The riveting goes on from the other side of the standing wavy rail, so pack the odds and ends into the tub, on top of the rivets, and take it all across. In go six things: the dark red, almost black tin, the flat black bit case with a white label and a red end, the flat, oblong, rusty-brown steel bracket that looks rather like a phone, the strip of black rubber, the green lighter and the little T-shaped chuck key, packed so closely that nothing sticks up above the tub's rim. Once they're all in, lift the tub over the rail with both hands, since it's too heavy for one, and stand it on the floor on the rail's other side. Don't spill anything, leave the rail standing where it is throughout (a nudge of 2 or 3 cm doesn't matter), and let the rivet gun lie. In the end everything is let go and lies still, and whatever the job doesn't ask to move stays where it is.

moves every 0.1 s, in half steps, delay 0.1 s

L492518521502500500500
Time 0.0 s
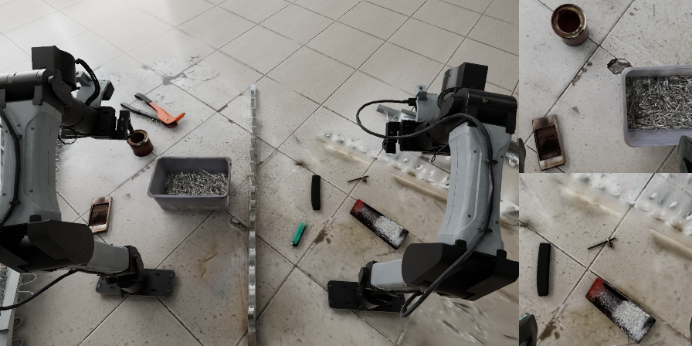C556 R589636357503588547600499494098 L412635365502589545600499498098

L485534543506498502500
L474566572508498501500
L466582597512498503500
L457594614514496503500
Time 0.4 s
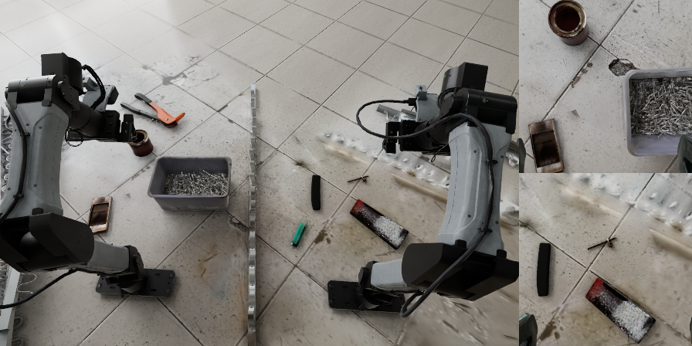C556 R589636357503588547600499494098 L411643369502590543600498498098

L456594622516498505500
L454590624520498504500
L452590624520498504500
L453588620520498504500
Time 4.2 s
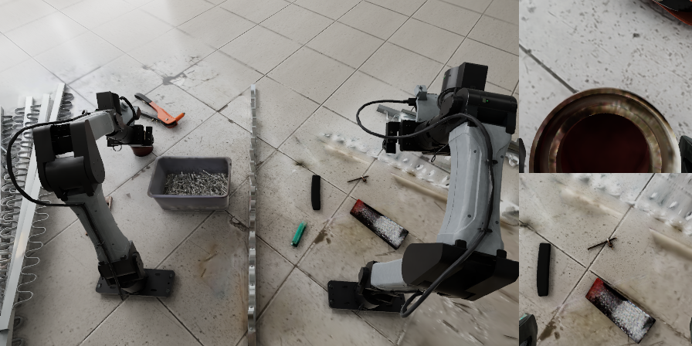C556 R589636357503588547600499494098 L396698412499587549600500503098

hold
hold
R481520491500506500460 L500500500500500500460
R462540481500512498460 L500502500500500500460
R427570464498520498468 L500502500500500500460
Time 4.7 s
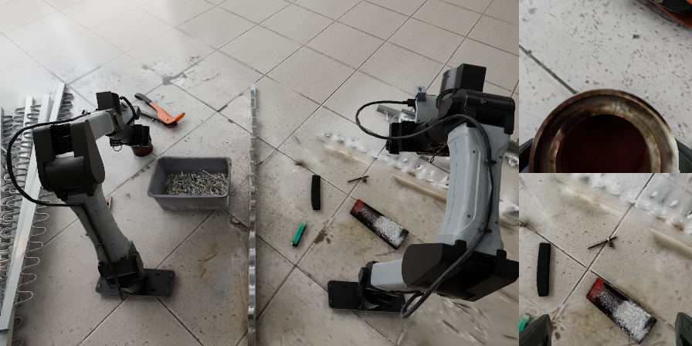C556 R588638356503589545600500493069 L396698412499587549600500503077

R410578453502528500489 L496502498498500502460
R402586450502536500494 L496502498498500502460
R406590453504544502500 L496502498500500502460
R406594459504550504500 L499486492498500500490
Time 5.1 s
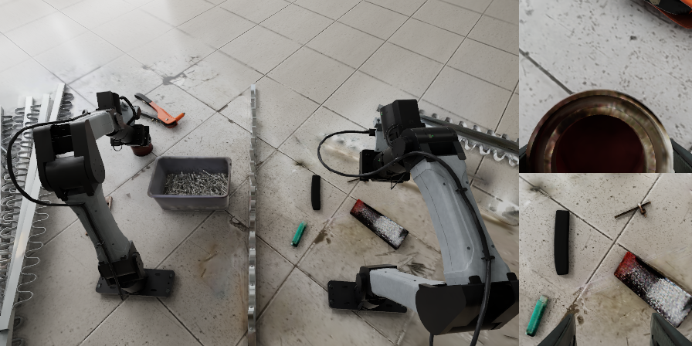C556 R569654347504592539600499492048 L396698412499587549600499502074

R406596459504554506500 L501468488496502500490
R404594459504556506500 L505442465496516498490
R400594460505556508500 L508416447498528498490
R400600460504556506500 L519382412500552496490
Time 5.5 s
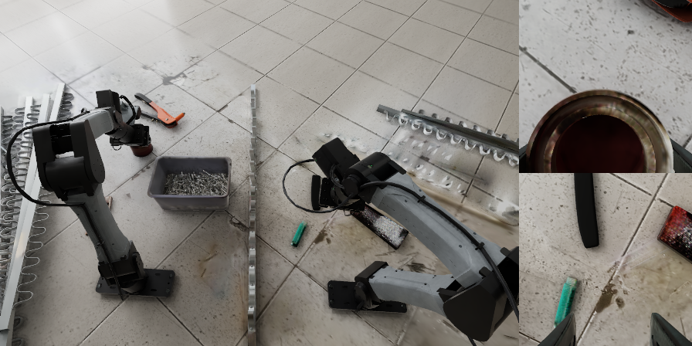C556 R549672337508594534598499479048 L397697410501589546600499500074

R400600460504556506500 L525352388504568496490
R421582466506550506500 L537350363506588496490
R438564475506544506500 L554366347506604494490
R469532490508534505500 L569402332502616494490
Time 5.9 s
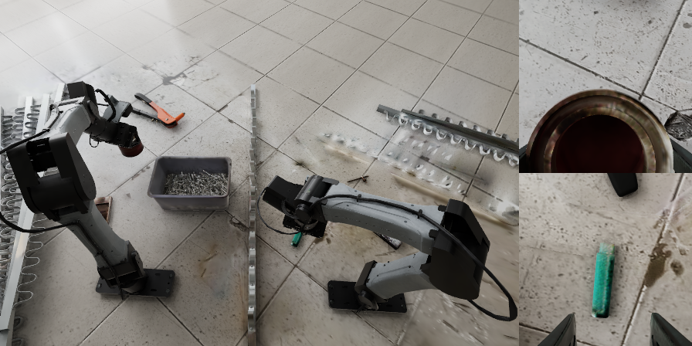C556 R532688329513595528593498463048 L397678396514588545596499471074

R490512501508524501500 L578430321500624494490
R506500506508514499500 L574448344502612494490
R510498503506508496500 L564454370506598496490
R512498503506504494500 L549460416507568493490
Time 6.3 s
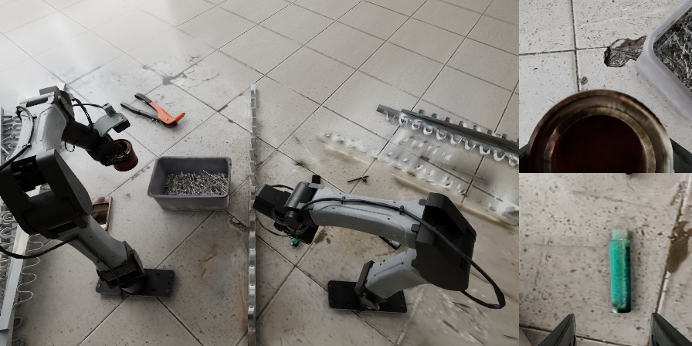C556 R528691328513595528588502453048 L402669375534589530569498428074

R514498503504504494500 L538466447507542491490
R514500501503502492500 L531470467507522491490
R512500499502500494500 L526472476505512490490
R512500497500500494500 L522474480505506490490
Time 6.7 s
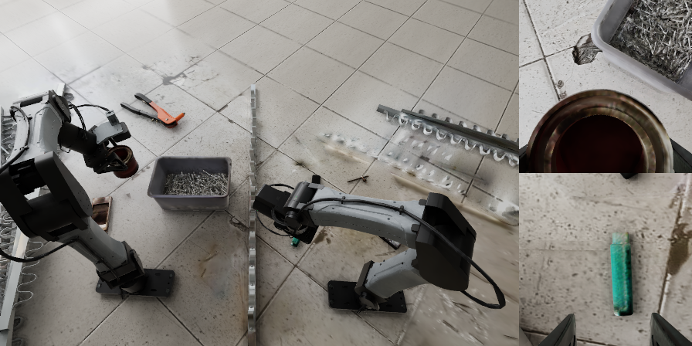C556 R529691328514594530587503451048 L405667369539589524552500414074

R510502497 L522474480503504490490
R506502498 L519476484503502492490
R504502498 L515484489502500494490
L508494495
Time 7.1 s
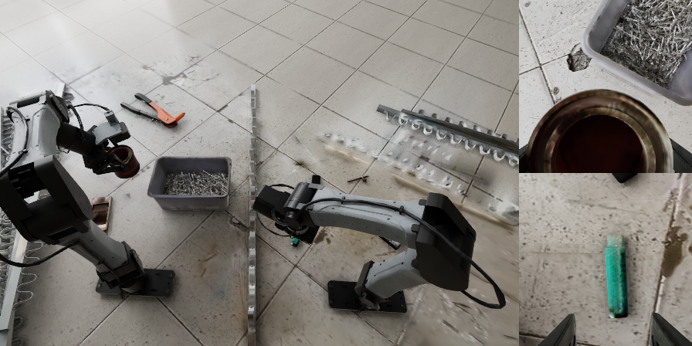C556 R530691328515594530587501451048 L407664367542587525550501413074

hold
hold
L498504500
L498504500
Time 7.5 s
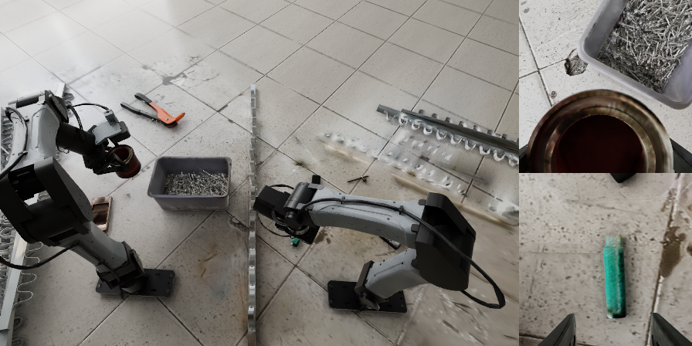C556 R530691328516594530587501451048 L408663366543587525549500413074

L498504500
L498504500
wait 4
R503528510502496502500 L528504504500508500490
R506558522502492504500 L559504505500518502490
R508582529504492506500 L599506508500530502490
R501586542505494508500 L627504508500538502490
R491568541507494509500 L631508508502538502490
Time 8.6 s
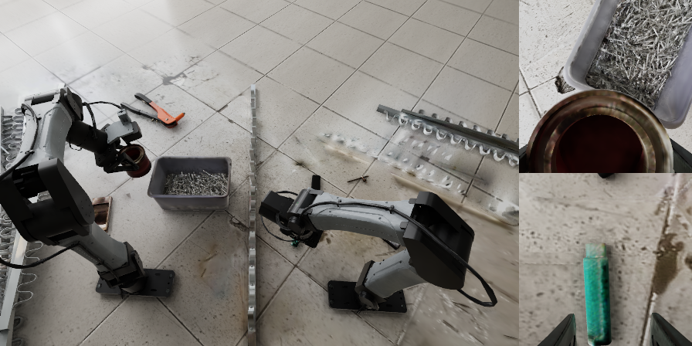C556 R535701328519594528588497452048 L418664367546586520540500408074

R485552537507494509500 L627512510504536502490
R480526528507494511500 L591544511504524502490
R483512519505496508500 L557570511504514502490
R485504515505498508500 L523592512502506502490
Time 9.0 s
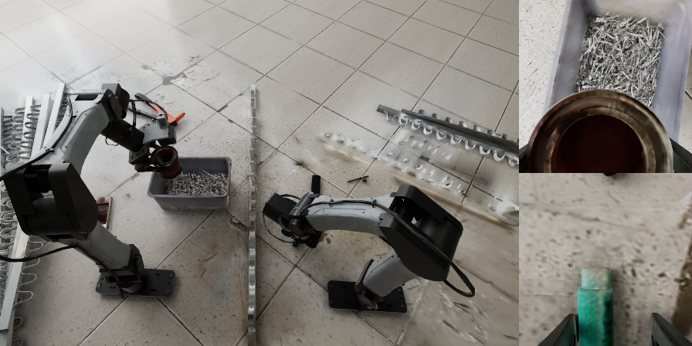C556 R536709332518594529589497454048 L438668367550586509520499402074

R487504513502498506500 L503592518
R489502511502500506500 L498586520506500502490
R489502511502500506500 L497586518506500502490
R489504511502500506500 L495574514
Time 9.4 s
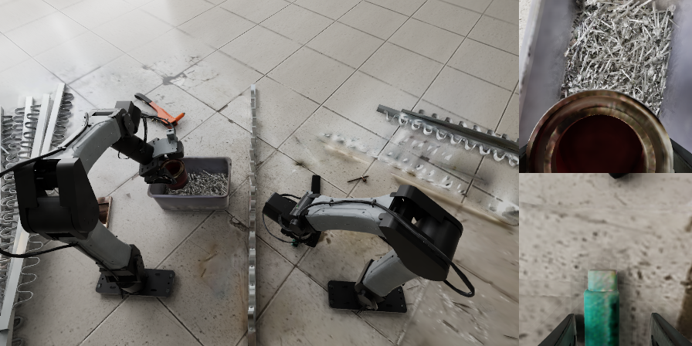C556 R535709332517594530589498455048 L439681366550586508519498402074

R489502511502500506500 L491562511504502502490
R489502509502500506500 L491540513
R489502509502500506500 L493524511
R489502509502500506500 L496514506
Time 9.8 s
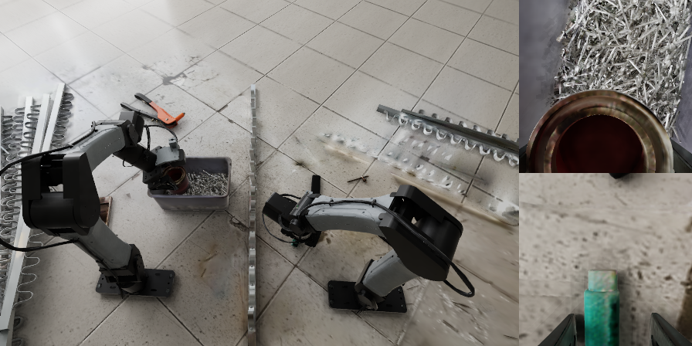C556 R535709332517594530589498455048 L438689367550586509520499402074

R489502509502500506500 L498514504
R489502509502500506500 L498514502
R489504509502500506500 L498514500
R489502509502500506500 L498514498
